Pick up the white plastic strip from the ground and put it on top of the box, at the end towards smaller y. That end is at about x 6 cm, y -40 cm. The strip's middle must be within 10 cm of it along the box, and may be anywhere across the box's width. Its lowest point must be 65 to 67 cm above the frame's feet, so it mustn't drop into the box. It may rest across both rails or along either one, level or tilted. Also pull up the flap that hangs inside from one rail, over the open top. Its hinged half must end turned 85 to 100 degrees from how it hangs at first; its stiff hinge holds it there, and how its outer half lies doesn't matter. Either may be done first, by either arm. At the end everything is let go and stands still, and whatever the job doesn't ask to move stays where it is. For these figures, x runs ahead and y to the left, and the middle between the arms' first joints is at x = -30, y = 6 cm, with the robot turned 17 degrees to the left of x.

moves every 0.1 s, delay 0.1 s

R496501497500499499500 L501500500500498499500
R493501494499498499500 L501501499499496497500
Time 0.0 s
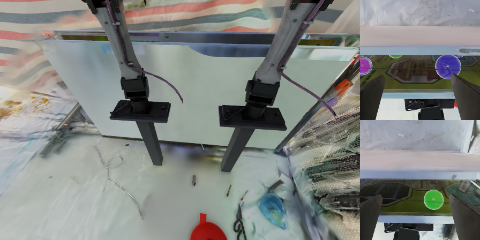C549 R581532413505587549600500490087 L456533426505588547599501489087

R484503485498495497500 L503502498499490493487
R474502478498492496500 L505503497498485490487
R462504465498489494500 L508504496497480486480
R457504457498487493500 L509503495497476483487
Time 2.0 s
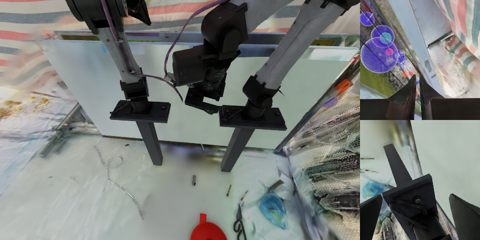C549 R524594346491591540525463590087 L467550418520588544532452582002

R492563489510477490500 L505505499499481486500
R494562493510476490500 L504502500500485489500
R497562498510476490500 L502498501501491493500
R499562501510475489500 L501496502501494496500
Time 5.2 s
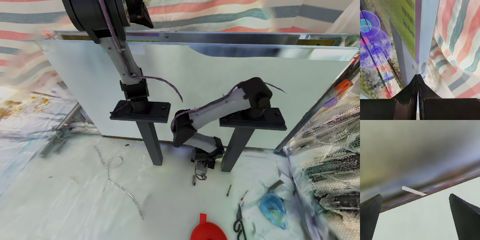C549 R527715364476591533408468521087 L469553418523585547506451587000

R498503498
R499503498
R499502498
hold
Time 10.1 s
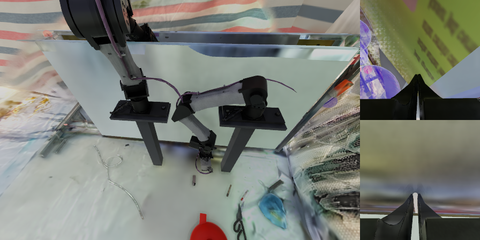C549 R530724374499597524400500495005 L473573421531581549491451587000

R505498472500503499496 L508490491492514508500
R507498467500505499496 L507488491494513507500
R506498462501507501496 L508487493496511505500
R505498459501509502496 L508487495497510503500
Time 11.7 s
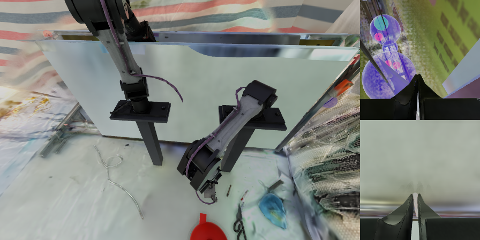C549 R533723338501596528400501501005 L471571416529590532507464593000

R495503489497501501496 L499494504
R495503490497500500496 L500497502
R495503490497500500496
R495503490497500500496
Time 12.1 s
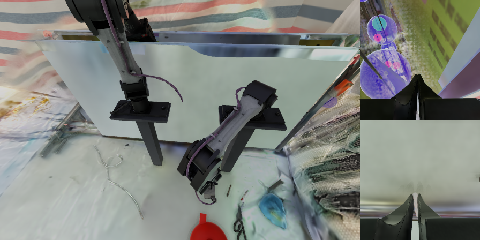C549 R533723338501596527400501502005 L471570417529590533509463592000

R496502492
R498501495
R499501498
hold
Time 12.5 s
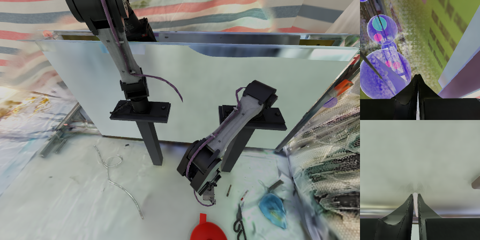C549 R532723336501597525400500502005 L471570417529590533509463592000

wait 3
R501501501499500500496
R501502501497500500496
R501502501497500500514
R503501503499499499509
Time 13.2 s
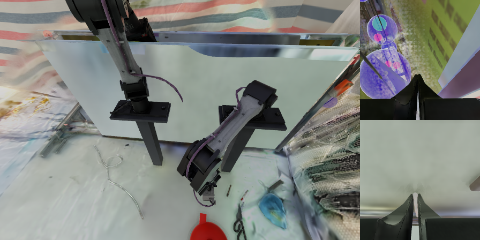C549 R531724334500597523400500502007 L471570417529590533509463592000

R505499505500499499506
R504500505
R505499506
R505499506
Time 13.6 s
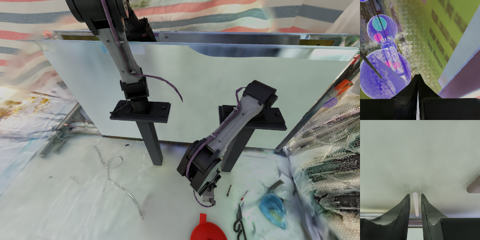C549 R531724334500597522400500501014 L471570417529590533509463592000

R505499506
R503500504501500499511
R502501503500501500511
R501501502500501500507
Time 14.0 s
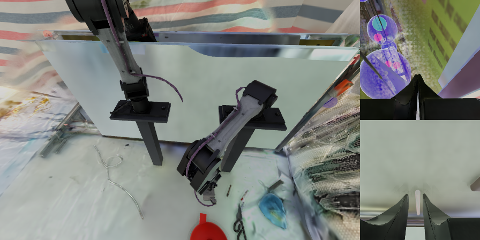C549 R532724335500597523400500501021 L471570417529590533509463592000

R502500502
R503500502
R502500502
R502499504
R502497506499500499500
R502495513496500499500
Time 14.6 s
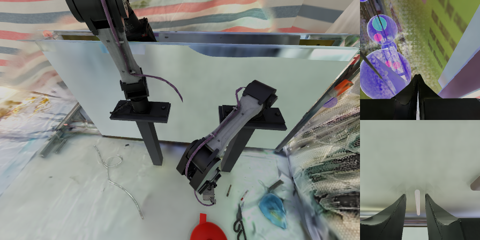C549 R532723336501597522400500502025 L471570417529590533509463592000

R501494518493500500500
R500495522492499499500
R500497523491497498500
R500500520492495498500
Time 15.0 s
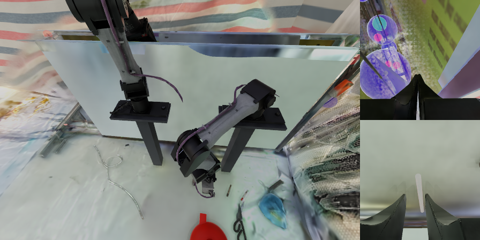C549 R532722343500599514400499508025 L471570417529590533509463592000

R503502517493493498500
R506504512495492497500
R510505510496493497500
R509505505498494497500
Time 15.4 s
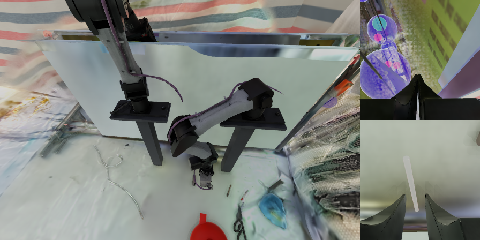C549 R530722347499600508400499507025 L471570417529590533509463592000

R508505503499496498500
R507505501499497498500
R506504501
R504504500
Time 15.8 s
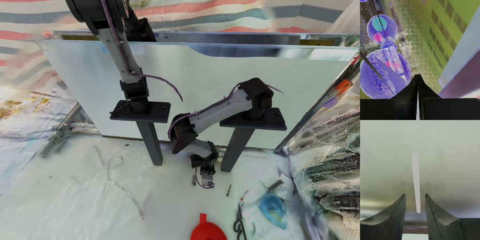C549 R532723348501600506400500503025 L471570417529590533509463592000

R502503500
R502503500
R502503500
R501503500
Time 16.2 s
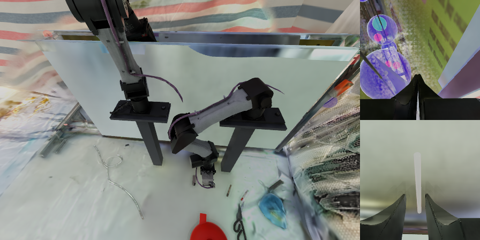C549 R532723348501600506400501502025 L471570417529590533509463592000

R500503500
R498502499
R498501499
hold
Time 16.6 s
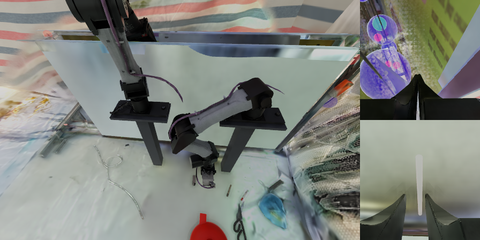C549 R532724348501600506400501502025 L471570417529590533509463592000

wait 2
R500500500500500500495
R499501500500500500495
R499501500500500500488
R499501500500500500491
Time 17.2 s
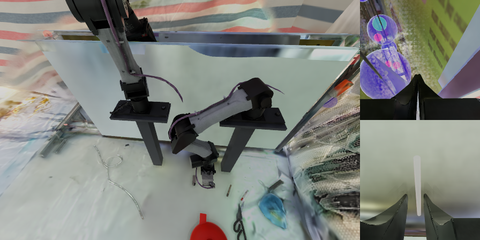C549 R532724348500600505400500502018 L471570417529590533509463592000

R501500501500500500484
R501500501500500500489
hold
hold
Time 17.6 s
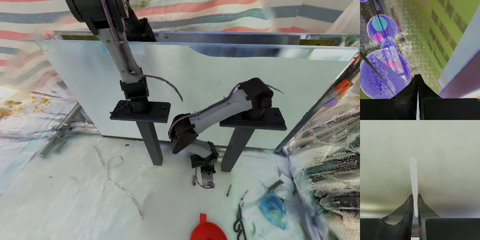C549 R532724348500600505400500502005 L471570417529590533509463592000

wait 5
R502498498
R502495497
R501488493
R501480489
R494470484
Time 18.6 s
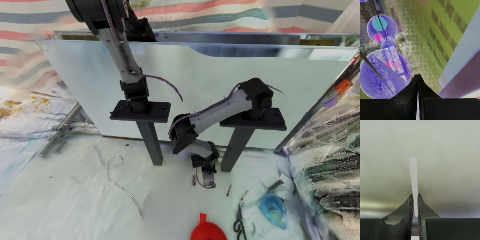C549 R535723348503600506400503502005 L471570417529590533509463592000

R480463480500502503496
R472465480499503505496
R473468483499503505496
R482476488499503503496
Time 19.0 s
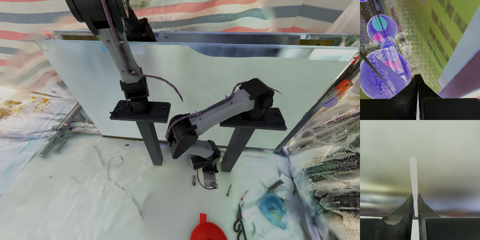C549 R531712344502600506400502502005 L471570417529590533509463592000

R488481492
R491487493
R492490493
R491492493
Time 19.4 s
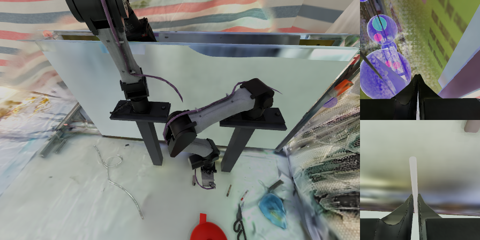C549 R531710344502600506400502503005 L471570417529590533509463592000

R491493493
R491493493
R490493493
R491495494
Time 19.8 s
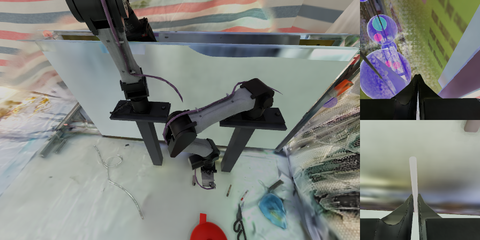C549 R530709343502600506400502503005 L471570417529590533509463592000

R495497497
hold
R502499501
hold
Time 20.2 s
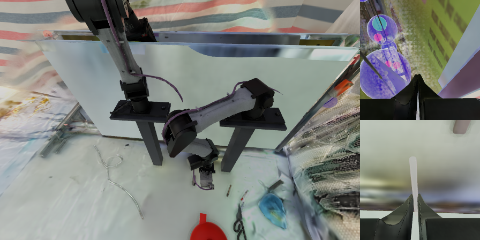C549 R529708342501600506400501504005 L471570417529590533509463592000

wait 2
R497496499 L499499501502501502500
R496491498501502500496 L499499501503501504500
R490479496502505500496 L499498502507507507500
R485470495503508501496 L500496502510513509500
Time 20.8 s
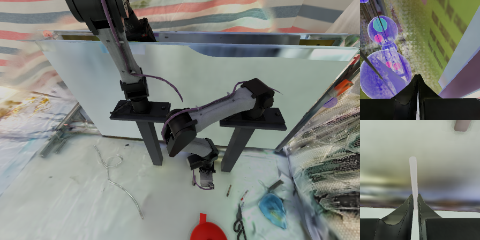C549 R529705342503600507400503505005 L470570418527590534510462592000

R478454493504512503496 L501496501513520511500
R474444492505515504496 L501497500514525512500
R472434492506518506496 L501497500515529513500
R470430492506520507496 L501498499515531513500
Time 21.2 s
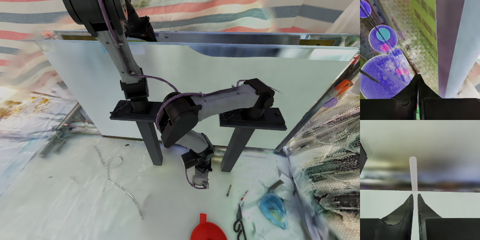C549 R524689339505599509401504515005 L470569419526588539528454584000

R472427493506522508496 L501498499517532513500
R472426494506522510496 L503497499518533512500
R475425497505522511496 L505497498519533510500
R477425499505522512496 L506499497518533509500
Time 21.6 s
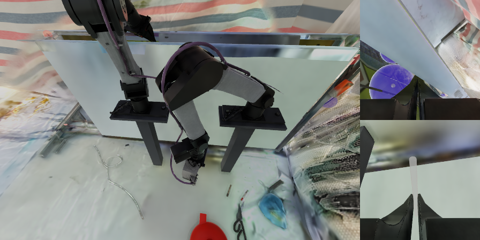C549 R516660337504599515407498537005 L470568420528584547559447561000

R480424503505522512496 L506502495518533508500
R482424507504523513496 L507505493518533507500
R485424512503523514496 L506505493520532505500
R487424515503523514496 L506504494521531503500
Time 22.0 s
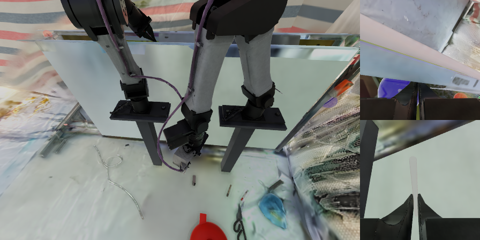C549 R514632337499598519417489554005 L470567420536577553577444529000

R493425522503523514496 L507504493523531499500
R494426523503523515496 L508504493524530496500
R493425525502524517496 L509503493523528490500
R494425527501524517496 L511501494523526485500
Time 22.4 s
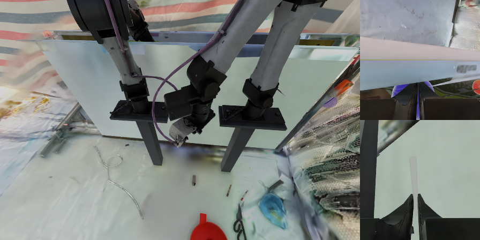C549 R519607344497597522432482571005 L470568420550564558580440498000

R498425530501525517496 L512500495518521484500
R502426532502526517496 L513501494514517483500
R508428534502527517496 L515499494510512487500
R513429536502528517496 L516499494508509490500
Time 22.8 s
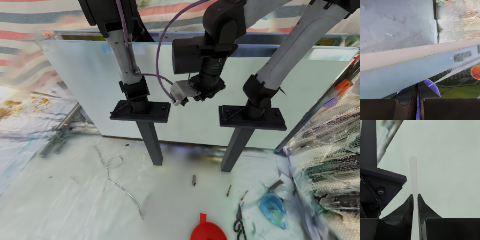C549 R524587353492597524452475584005 L471568420565550557570432479000

R520431537503530516496 L517499493504506493500
R524433538504531515496 L517500492502505494500
R531438539505534513496 L517498490497505493500
R537442539506536511496 L515497489493504492500
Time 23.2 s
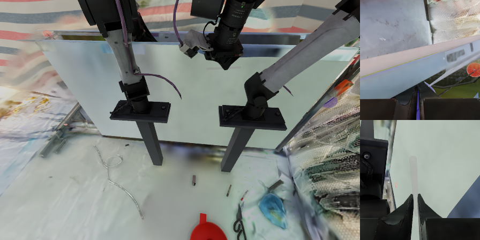C549 R537563365488595529493470595005 L474568420570545555566430474000

R542451538506536507496 L512495488489504492500
R544459536506535504496 L509491492488504493500
R547468534504534500496 L508489493489505493500
R549474533503533498496 L508488494491506494500
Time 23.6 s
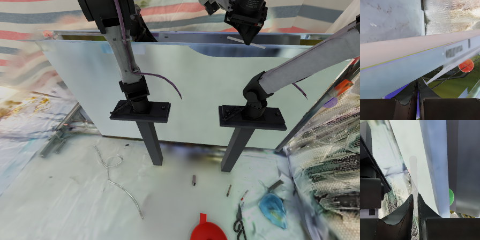C549 R555550375499593537541466585005 L474568417572552547563424487000

R553479531501532497496 L508488496494505495500
R557484531498531495496 L508488497495505495500
R563488531496530495496 L508488497496504495500
R568490530496530495496 L508489497497504495500
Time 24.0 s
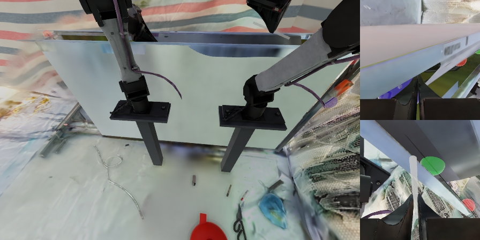C549 R572546380516593532570466563005 L474566415573556540563422494000

R574492527495530496496 L508490498498503495500
R579495524494530497496 L508490498499503495500
R582498520495529497496 L508491499499503495500
R583500517495528497496 L508491499499503495500
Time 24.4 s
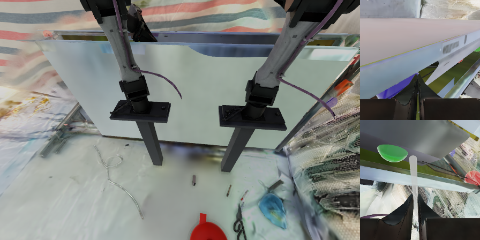C549 R598547387528595512591470530005 L474565415573558536563422499000

R577503512495525497496 L508491499500503495500
R573505510496523496496 L508492500502502495500
R565505507497520495496 L508492500503502495500
R560505505498518495496 L508492500502502495500
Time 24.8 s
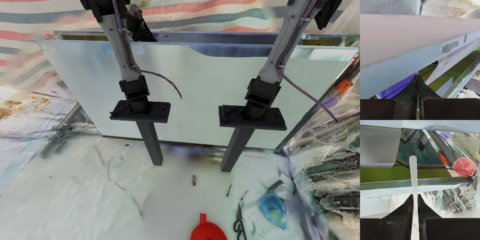C549 R617550389528596499596472509005 L474565414573559534563422500000

R552504503498516495496 L508492499502502495500
R547504503499514495496 L508492500503502495500
R537503502499511495496 L507492500502502495500
R531502502499509495496 L507493500502502495500
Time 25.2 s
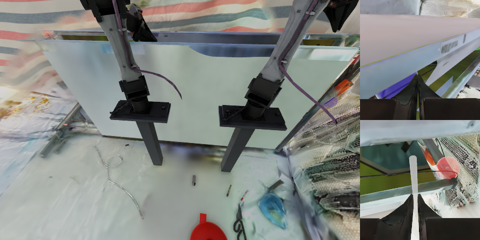C549 R630552389528596492596471496005 L475565414574558534562422499000

R523500502500506495496 L505494500502501496500
R519500502500505496496 L505495500501501496500
R516499501500504496496 L504496500
R516499501500503496496 L502497500
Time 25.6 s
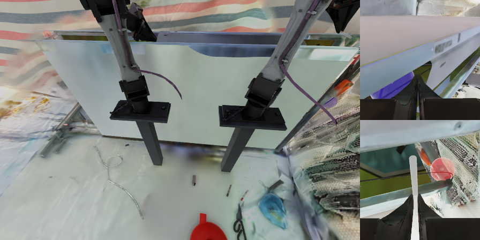C549 R633552389529595491595470492005 L476564414576556534560420497000

R516499501500503497496
R516500501500503497496
R513500501500502497496 L498502500
R507501501 L498502500
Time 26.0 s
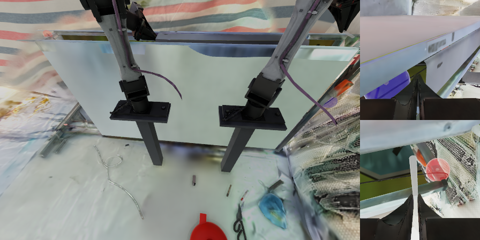C549 R636553389531595490594468490005 L477563414578553534558419496000

R503499501 L498502500
L498502501
L498502501
L498502500
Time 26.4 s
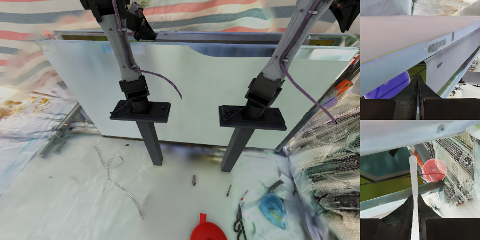C549 R637552389532594490594467490005 L477563414578553534558418496000

L498502500
R500504499 L494503501
R500508498 L490503501
R498513496 L483502502501499503500
R495516494498500503496 L477501504504500505500
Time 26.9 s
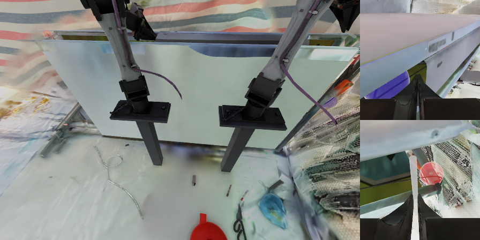C549 R638553390534594492593465489005 L476562414578553532557418498000

R494513493498500502496 L475494505506500507500
R494509494 L476487505507501509500
R493507494 L479480506507502510500
R493504494 L481477506507503510500
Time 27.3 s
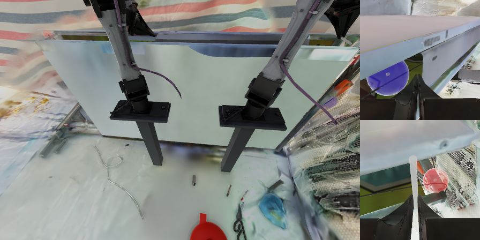C549 R638558390532594490594467489005 L471555416577554534558419495000

R494501494 L484484505505502508500
R494499494 L486491503504502508500
R493499494 L488500501502501506500
R493499494 L489505500501500506500
